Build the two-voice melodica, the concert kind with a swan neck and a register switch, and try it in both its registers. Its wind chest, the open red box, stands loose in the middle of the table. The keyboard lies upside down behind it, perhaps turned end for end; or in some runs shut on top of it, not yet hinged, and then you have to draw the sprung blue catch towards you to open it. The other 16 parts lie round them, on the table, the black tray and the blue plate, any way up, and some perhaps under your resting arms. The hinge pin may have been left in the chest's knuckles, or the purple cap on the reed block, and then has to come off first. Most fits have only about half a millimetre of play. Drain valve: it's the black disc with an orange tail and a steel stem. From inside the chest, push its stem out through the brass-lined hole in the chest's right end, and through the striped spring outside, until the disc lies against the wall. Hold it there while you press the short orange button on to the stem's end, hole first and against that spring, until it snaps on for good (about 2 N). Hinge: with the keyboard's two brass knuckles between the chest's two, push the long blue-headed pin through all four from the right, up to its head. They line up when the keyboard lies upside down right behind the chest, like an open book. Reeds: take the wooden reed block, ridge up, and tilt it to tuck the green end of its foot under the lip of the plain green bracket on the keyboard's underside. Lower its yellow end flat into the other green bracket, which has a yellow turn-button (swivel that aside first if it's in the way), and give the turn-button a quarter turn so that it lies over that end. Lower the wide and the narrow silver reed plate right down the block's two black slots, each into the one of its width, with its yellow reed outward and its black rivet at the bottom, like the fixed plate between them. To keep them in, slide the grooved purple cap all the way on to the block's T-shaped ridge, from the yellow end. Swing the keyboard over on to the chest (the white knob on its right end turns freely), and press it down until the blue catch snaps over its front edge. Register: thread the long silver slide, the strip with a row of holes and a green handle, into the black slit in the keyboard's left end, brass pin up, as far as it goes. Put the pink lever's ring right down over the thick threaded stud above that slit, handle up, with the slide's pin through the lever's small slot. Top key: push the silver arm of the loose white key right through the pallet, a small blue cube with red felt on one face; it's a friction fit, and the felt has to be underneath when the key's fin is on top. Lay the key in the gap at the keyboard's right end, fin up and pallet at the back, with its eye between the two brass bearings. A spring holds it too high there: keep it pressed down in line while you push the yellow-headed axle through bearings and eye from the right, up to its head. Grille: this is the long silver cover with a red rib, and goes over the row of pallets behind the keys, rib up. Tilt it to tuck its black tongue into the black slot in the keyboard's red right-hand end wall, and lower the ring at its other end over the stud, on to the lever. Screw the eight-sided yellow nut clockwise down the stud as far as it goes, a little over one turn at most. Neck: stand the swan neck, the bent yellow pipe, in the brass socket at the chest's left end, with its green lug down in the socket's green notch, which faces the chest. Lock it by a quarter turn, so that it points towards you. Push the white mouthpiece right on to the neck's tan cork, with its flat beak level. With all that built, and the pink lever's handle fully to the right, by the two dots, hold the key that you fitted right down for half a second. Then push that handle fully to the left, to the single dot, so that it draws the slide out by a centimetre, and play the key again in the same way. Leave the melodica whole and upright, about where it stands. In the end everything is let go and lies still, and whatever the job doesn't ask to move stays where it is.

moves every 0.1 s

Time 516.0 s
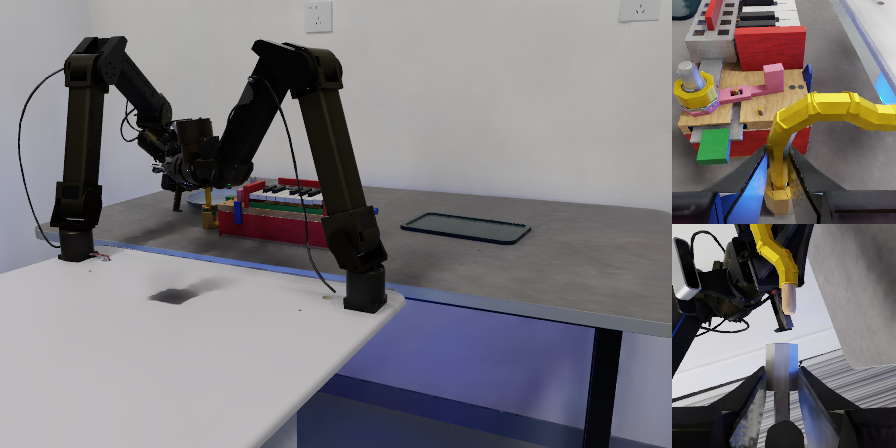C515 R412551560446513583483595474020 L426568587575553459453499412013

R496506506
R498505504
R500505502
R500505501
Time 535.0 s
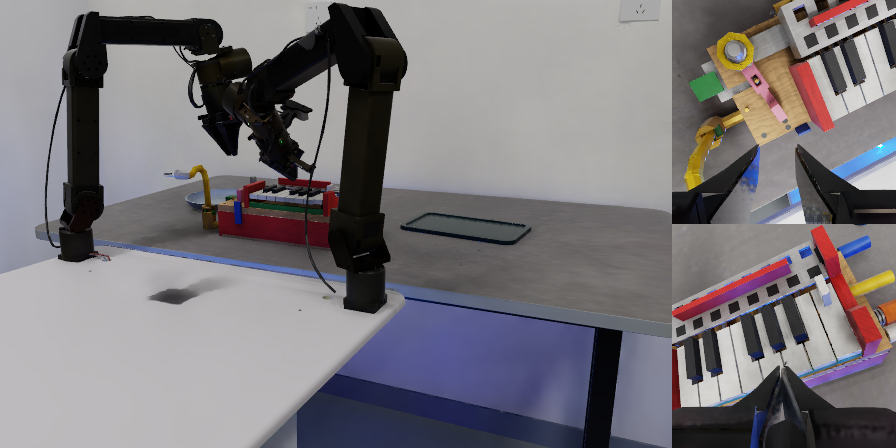C515 R478556551529573562570528435000 L442550578516599499567488427023

R529500494491499481500 L508520500499483514500
R519499496494499487500 L505512501500489509500
R517499497495499489500 L502511502502492506500
R517499497495500489500 L503511503502493505500
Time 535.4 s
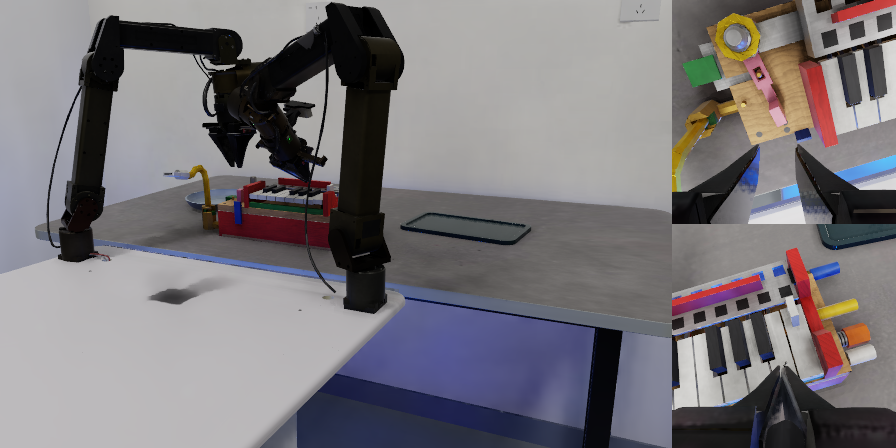C515 R485556550539573557574512434000 L444556577503600498577496436023

R517499497495500489500 L503514503502493505500
R513498497496500491500 L503509502502495503500
R509501498498499494500 L503506503502497501500
R506503499499500496500 L502507505
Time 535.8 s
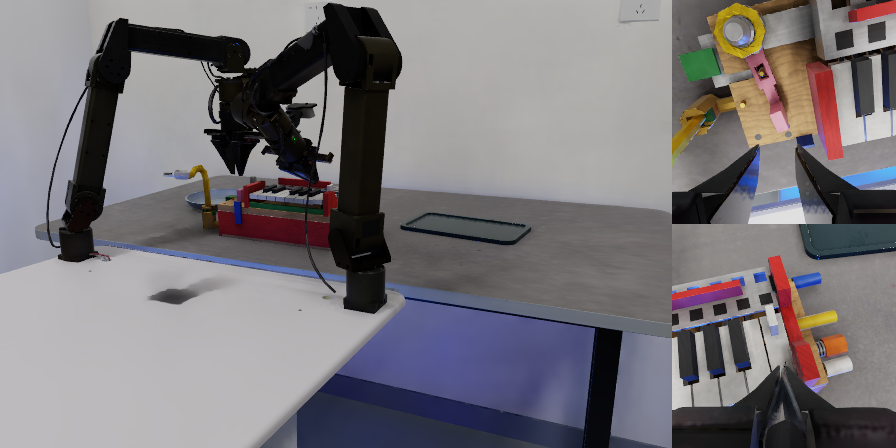C515 R488557549544572553575502434000 L444560576499600498580500440023

R505504500500500497500 L502508505
R504503501 L502508504
R504503501 L503508504503499499500
R503502501501500497500 L503506505503499499500
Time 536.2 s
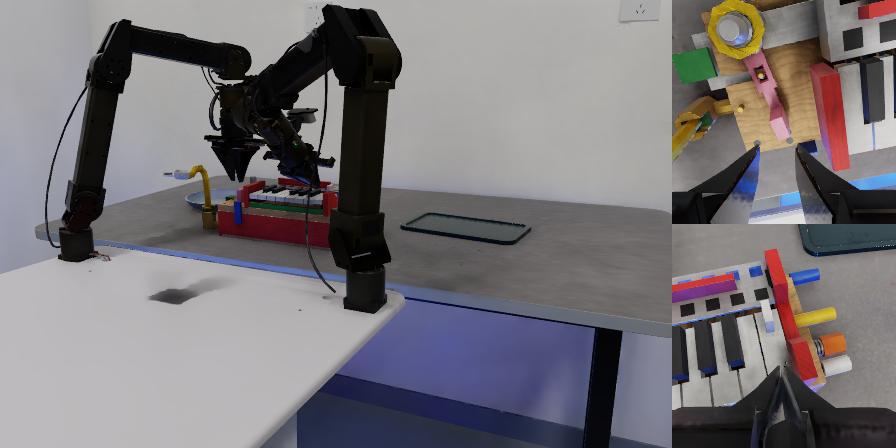C515 R489559549545572553576501434000 L444563576498600498580500440023

R503500501 L503503505503499499500
R503499501 L502500504
R502498500 L502500504
R502498500 L502500504
